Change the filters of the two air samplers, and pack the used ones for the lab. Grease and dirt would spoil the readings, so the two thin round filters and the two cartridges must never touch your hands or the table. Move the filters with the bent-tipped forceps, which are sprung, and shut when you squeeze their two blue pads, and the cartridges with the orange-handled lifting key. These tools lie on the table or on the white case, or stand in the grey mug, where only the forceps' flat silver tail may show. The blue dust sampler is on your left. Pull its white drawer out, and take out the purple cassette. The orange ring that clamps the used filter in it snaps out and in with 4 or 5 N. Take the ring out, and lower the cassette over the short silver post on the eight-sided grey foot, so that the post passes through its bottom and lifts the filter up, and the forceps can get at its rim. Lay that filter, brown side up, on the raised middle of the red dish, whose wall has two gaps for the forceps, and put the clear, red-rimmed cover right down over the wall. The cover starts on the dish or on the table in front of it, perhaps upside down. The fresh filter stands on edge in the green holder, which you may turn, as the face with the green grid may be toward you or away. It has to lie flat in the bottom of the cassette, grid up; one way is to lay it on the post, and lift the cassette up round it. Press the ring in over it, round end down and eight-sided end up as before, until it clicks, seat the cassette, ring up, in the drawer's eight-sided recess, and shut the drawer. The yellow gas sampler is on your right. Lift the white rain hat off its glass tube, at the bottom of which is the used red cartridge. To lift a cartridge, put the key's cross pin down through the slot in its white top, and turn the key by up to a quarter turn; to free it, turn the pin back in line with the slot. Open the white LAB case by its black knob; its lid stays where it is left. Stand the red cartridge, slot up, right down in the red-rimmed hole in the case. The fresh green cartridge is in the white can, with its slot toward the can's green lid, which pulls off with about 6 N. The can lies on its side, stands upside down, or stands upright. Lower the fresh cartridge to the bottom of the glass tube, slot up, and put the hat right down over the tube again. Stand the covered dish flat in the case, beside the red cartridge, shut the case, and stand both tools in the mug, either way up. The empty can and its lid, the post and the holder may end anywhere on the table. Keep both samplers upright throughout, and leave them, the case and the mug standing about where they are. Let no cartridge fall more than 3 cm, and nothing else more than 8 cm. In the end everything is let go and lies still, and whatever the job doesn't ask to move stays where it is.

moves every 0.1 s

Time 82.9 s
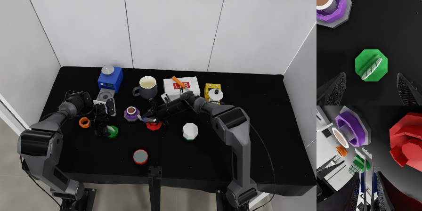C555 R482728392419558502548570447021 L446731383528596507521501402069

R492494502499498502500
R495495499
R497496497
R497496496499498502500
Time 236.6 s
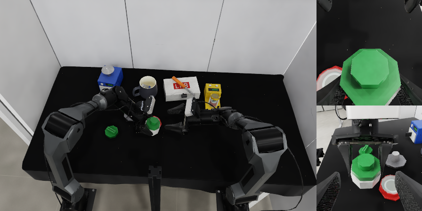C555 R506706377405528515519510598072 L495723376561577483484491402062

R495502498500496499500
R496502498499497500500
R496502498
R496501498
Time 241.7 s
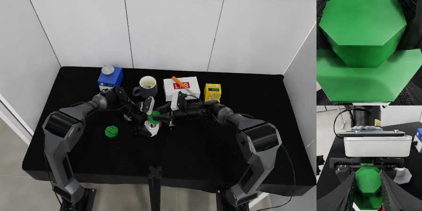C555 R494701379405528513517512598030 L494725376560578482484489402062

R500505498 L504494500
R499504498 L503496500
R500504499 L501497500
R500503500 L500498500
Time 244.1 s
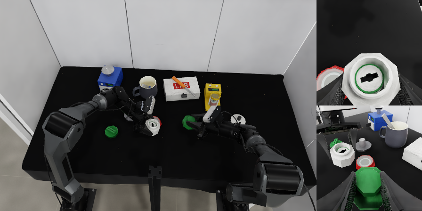C555 R529704375421532552557508582030 L495723376561577482484490402062

R536500503505517497490
R540501504505518497490
R533500504504515497490
R535501505504516497490
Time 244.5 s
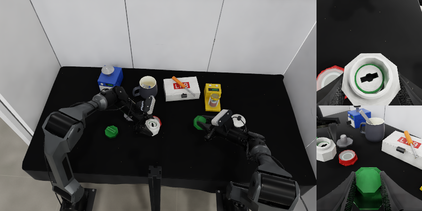C555 R541706376434533567572503569030 L495723376561577482484490402062

R539502505504518497490
R534502505503516497490
R535503506502516497490
R540504507501517497490
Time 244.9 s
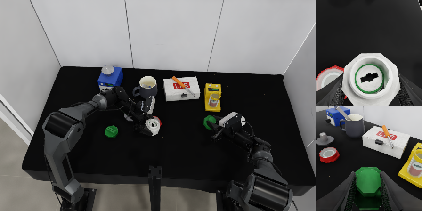C555 R552707377447533578583501556030 L495723376561577482484490402062

R537504506501516497490
R539505507500515497490
R541506508499515497490
R543508509498515498490
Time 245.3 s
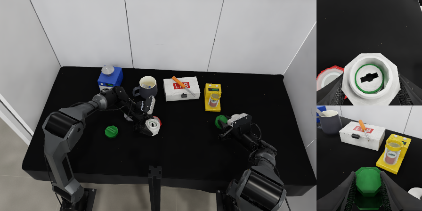C555 R565709378462535586591499541030 L495723376561577482484490402062

R544509511497514498490
R546510513497514499490
R548509514497513499490
R534505510499509499490
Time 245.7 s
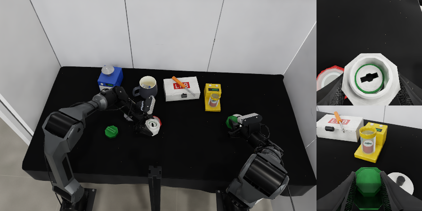C555 R578714381474540588596502528030 L495723376561577482484490402062

R533505511499508499490
R536507513498508499490
R543509515497509499490
R533506511498506498490
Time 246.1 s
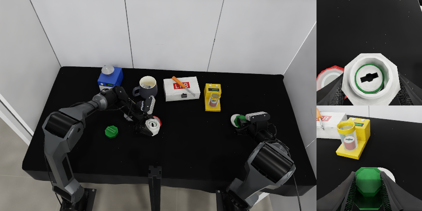C555 R588718385480543588598504520030 L495723376561577482484490402062

R533507511498506498490
R536509514498505498490
R542512516498506498490
R532507511499505498490
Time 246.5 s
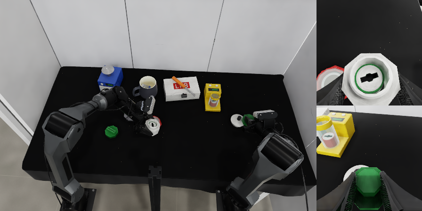C555 R598722388484546588599505515030 L495723376561577482484490402062

R532507512500505498490
R535509514500504497490
R539511516499504497490
R531507512500504497490
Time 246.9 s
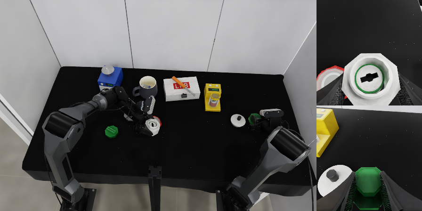C555 R607725392487547587599505512030 L495723376561577482484490402062

R527506510500503497490
R525505509500503497490
R524504509500502497490
R522503508500502497490
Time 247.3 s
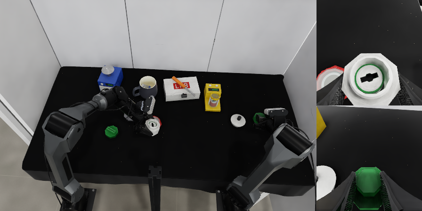C555 R614729395490548587599504509030 L495723376561577482484490402062

R518502507501502497490
R515502505501502497490
R514502505501502497490
R515500505500502497490
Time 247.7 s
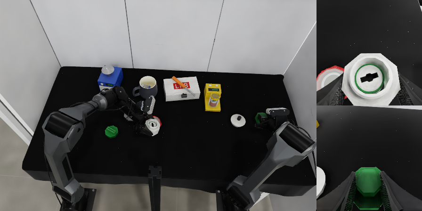C555 R617730396491548587600503509030 L495723376561577482484490402062

R515500505500502497490
R515500504500502497490
R511500503
R509499502
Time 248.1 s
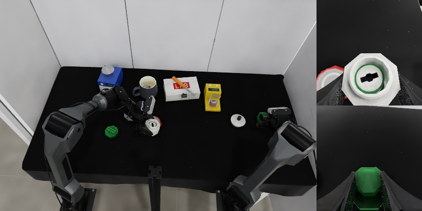C555 R620731397492549587600502508030 L495723376561577482484490402062

R507498501
R506497501
R506497501
R506497501
R505497501
R503498501
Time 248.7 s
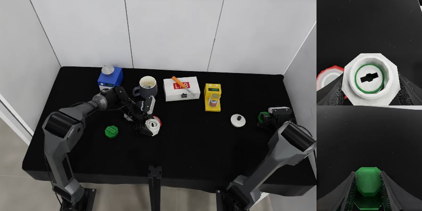C555 R621731397493549587600501507030 L495723376561577482484490402062

R502499500
hold
hold
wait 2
R500502501 L514502505501500498490
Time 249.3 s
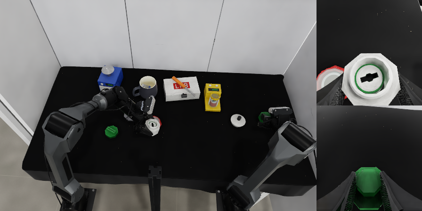C555 R622731397494549587600500507030 L495723376561577482484490402062

R500505500 L528504510502500497490
R499508500 L538506514502500496490
R499510500 L543509517502500495490
R498511500 L544510518502499495490
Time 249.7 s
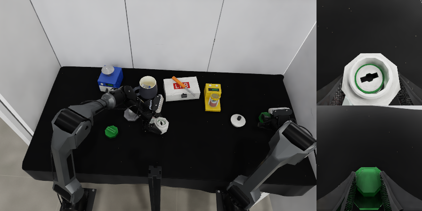C555 R622732398495548587600499507030 L506725379564574482482492402062

R497511499 L542509517503499495490
R496510499 L543509517503499495490
R495509499 L544508517503499494490
R494508499 L543508517502499494490
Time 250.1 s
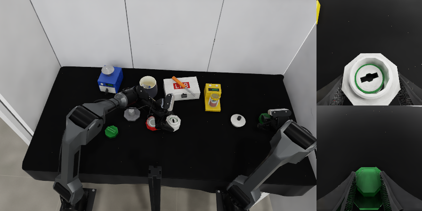C555 R623735398495549587600498506030 L520727384569571484482496402062

R494506499 L543509517502499495490
R494504499 L544509517503499495490
R493503499 L543508516503498495490
R493503499501498502490 L543508516502498495490
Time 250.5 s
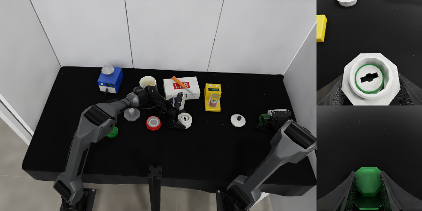C555 R623735398495549587600498506030 L533730388572567485481499402062

R493503499501498502490 L544508516502498494490
R495502499 L542508516502498495490
R497502499 L528510511502499496490
R498502499 L515512506
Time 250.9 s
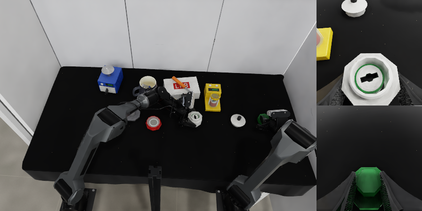C555 R622736398494548588600500507030 L544733392575564486481501402062

R499501499499500501515 L507513504
R500501499499500501515 L505513504
R501497491499500500509 L504512504
R502493485 L503510503
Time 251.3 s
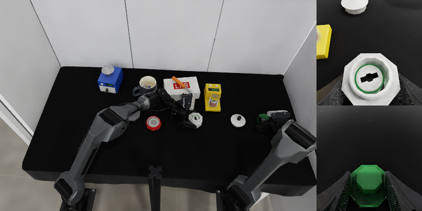C555 R622736396493548587600500508043 L545736392576563486481501402062

R502490483 L503509503
R501488489 L502508503
R500489492 L502507502
R500489492 L502505502
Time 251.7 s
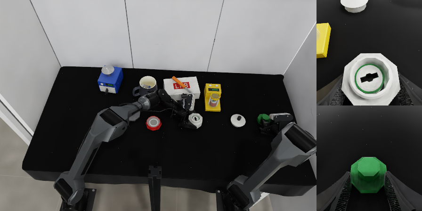C555 R622735392493549587600500508043 L545737392576563486481501402062

R501489492 L502504502
R501490492 L502504502
R500490493 L502504502
R500490493 L502504502
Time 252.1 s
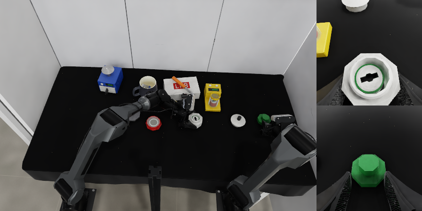C555 R622733389493549587600500508043 L545738393576563487482502402062

R500490493 L501503501
R500492495
R500494498
R500495500
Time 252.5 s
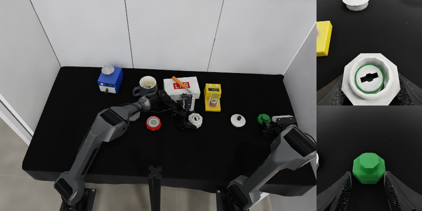C555 R622732388493549587600500508043 L545739393576564488482502402062

R500495500
R500495500 L501500500500500500515
R500495500 L501500499500500500515
R500496501 L501500500500500501510
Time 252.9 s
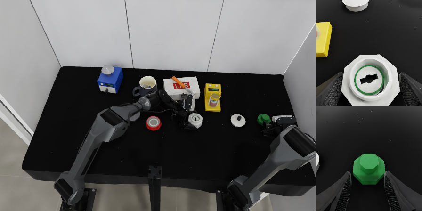C555 R622731388493548587600500508043 L545738393576563488482502402075

R500497500
hold
L498503500
L498503500
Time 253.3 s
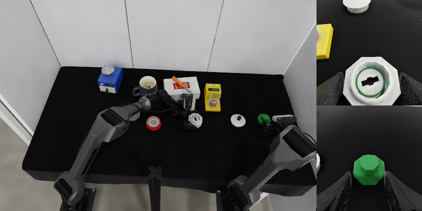C555 R622730388493548587600500508043 L546738393576563488482503402076

L498502500
L499502500
hold
hold
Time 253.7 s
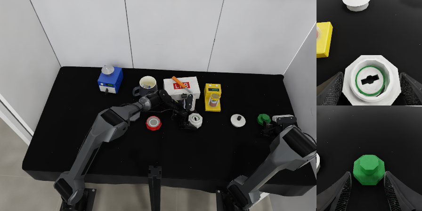C555 R622730388493548587600500508043 L545738393576564488482502402076

hold
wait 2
R487495502500502494500 L493494501
R474489504501503488500 L486488502
R472489505500503486500 L483486503
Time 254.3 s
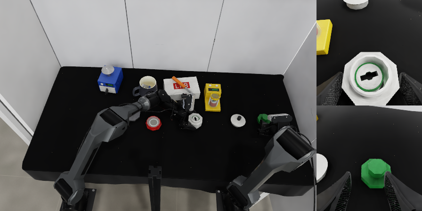C555 R617728388498547588600494506043 L544738393576564488483501401076

R471490506500502484500 L481481503
R469489506500501483500 L479479503
R469490505499501484500 L481481501
R469491505499499486505 L476479492
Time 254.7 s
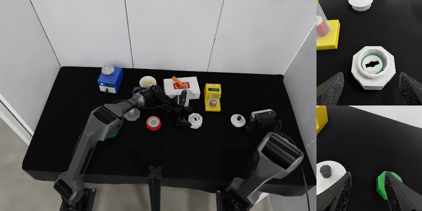C555 R607723390505546588597478506043 L539733395576564489484501401076

R469491506498498487505 L471477483
R467491507498497487500 L468475476
R475495505498498490500 L476478481
R475496506497497492500 L476477482
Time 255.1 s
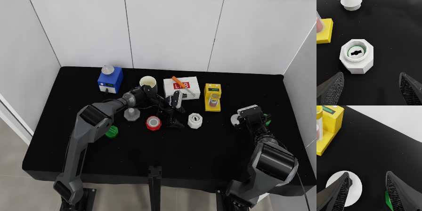C555 R595719393508546589592463511048 L529727389575565488483502402076

R472496508496495493500 L474477481
R466494511496494493500 L470475478
R474494510497495494500 L476478483
R473493513496495495500 L486485490
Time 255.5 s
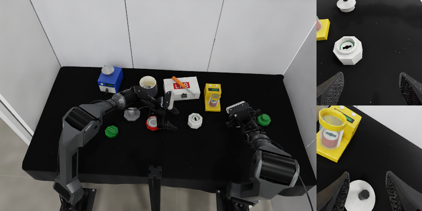C555 R585718396505548587589458518048 L520720383575565489483502401076

R469494516495495497500 L494492495
R463493518494493497500 L498495496
R475497513495495498500 L498495497
R474501514493495500506 L499495497
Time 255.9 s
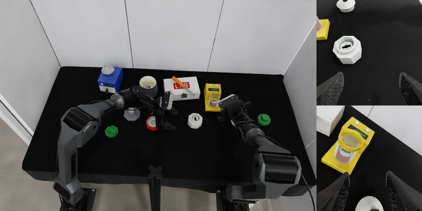C555 R575715401501551586586457525049 L520720383575565489483502401076

R469503517491494502506 L499495497
R462502522490493502500 L499496498
R474503515493495502500 L499497499
R474504516492496504500
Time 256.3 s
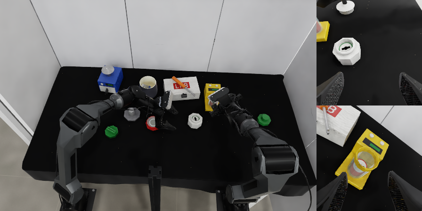C555 R566714407494557582585460534053 L519719382576564488483502402076

R470505519491495506500
R463505524489493507500
R473505516492493505500
R470506516492492506500
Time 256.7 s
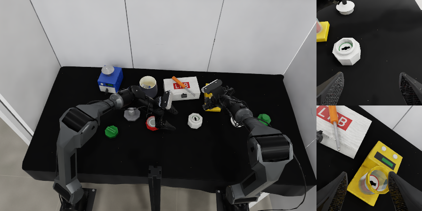C555 R558715414487563577586469540053 L519719382576564488483502402076

R466506520492491507500
R460506525491489509500
R470505516493492507500
R469506516494491508500
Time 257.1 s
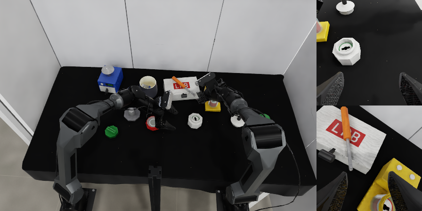C555 R549715422476566571585479548053 L519719382576564488483502402076

R468506519494491509500
R466506521494489510500
R471505515495491508500
R475505512497492507500
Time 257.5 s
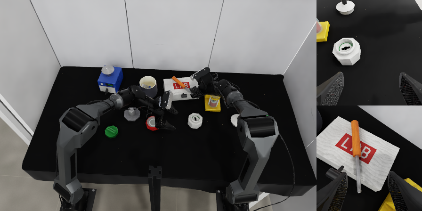C555 R542716428465566566583489555053 L519719382576564488483502402076

R478504511498493507500
R479504510498492506500
R481503508498493506500
R483503506498494505500
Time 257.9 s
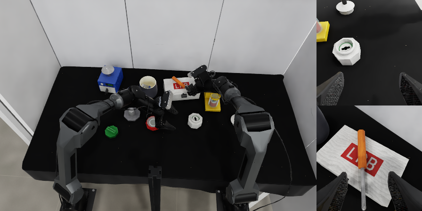C555 R537717432458564564581495559053 L519719382576564488483502402076

R485503505498495504500
R486502505498495504500
R486502504499495504500
R486502504499494504500
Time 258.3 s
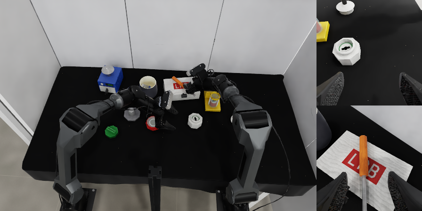C555 R535717434455563563580497560053 L519719382576564488483502402076

R488503502499495503500
R490502501499496502500
R493502500499497501500
R493501499499497501500
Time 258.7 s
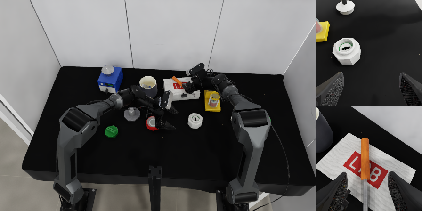C555 R533717435453562562579498562053 L519719382576564488483502402076

R493501498499497501500
R493502498499497501500
R495502499
R497501499
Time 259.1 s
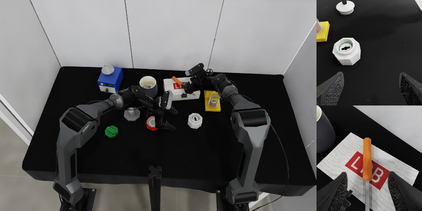C555 R533718435451562561578499563053 L519719382576564488483502402076

hold
hold
hold
hold
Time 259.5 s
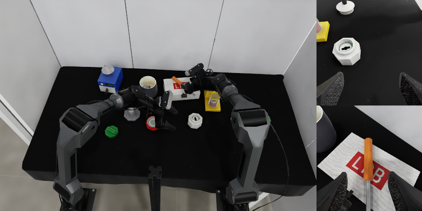C555 R532718435451562561577499564053 L519719382576564488483502402076

R492508509500500501476
R483517518500500501476
R482518518500500501488
R484517515
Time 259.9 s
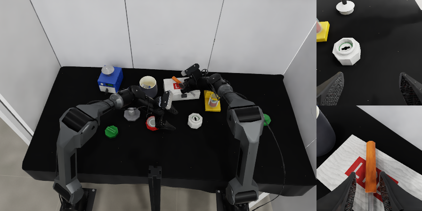C555 R528723439449562559576502565030 L519719382576564488483502402076

R489513514
R493508512
R495505510
R497502506
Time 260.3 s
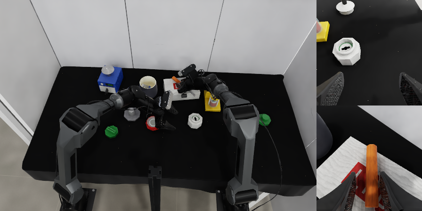C555 R525726442448562559576502565030 L519719382576564488483502402076

R499500504
R500500503
R501499503
R501500502
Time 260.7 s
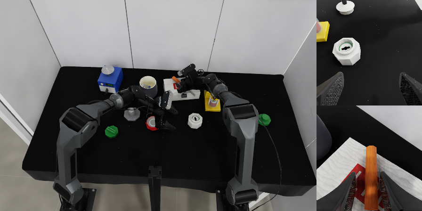C555 R525726443449562560576501565030 L519719382576564488483502402076

R501500502
R500500501501501500479
R500500500500501500479
R500501499500500500490
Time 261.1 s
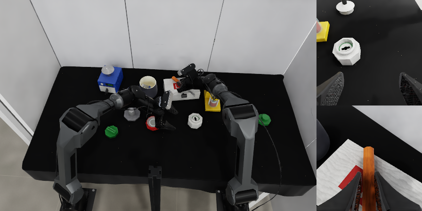C555 R525726443450561561577500564016 L519719382576564488483502402076

R500501499500500500493
R500501499500500500493
R500501499500500500493
hold
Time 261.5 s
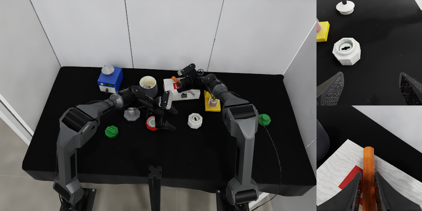C555 R525726443450561561577501563016 L519719382576564488483502402076

hold
R500494499
R500488498
R500474498
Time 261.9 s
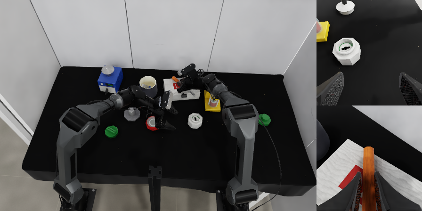C555 R525726443450562561578501563016 L519719382576564488483502402076

R500461498
R499465499
R498477499
R498489499
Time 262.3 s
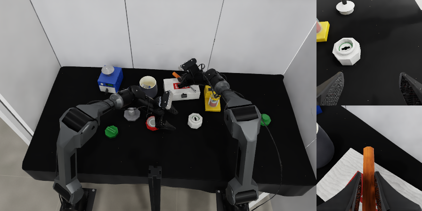C555 R525718443450562561578500563016 L519719382576564488483502402076

R499493500
R499493500
R499493500
R499493500
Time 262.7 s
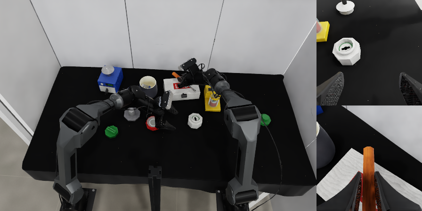C555 R525718443450562560577500564016 L519719382576564488483502402076

R500494500
R500496500
hold
hold
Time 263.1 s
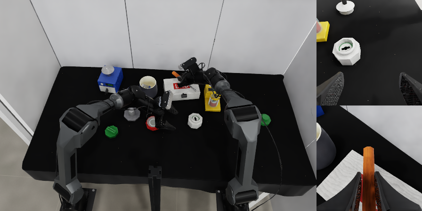C555 R525716443450561561577500564016 L519719382576564488483502402076

hold
R493501487495499504490 L493498500506501503500
R487501473490499508490 L485496500511502506500
R485502468488498509490 L483496501513503507500
R482505463486498510490 L482496503515503508492
